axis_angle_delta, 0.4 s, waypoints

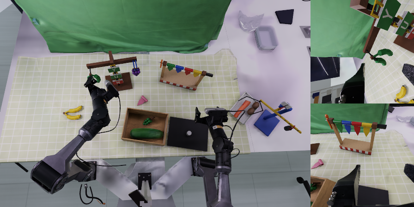R 257 -311 194, 82 0 -57, 0 -100 -1, 98. L 380 223 228, 84 29 -47, -36 -36 -86, 81. Camera 22 1 1045, 30 -7 -95, -4 -100 6

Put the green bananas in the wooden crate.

right position: 0.0 0.0 0.0; gripper: 9.9
left position: 1.0 1.0 -2.7; rotation: -0.90 -0.13 0.42 37.1; gripper: 9.3
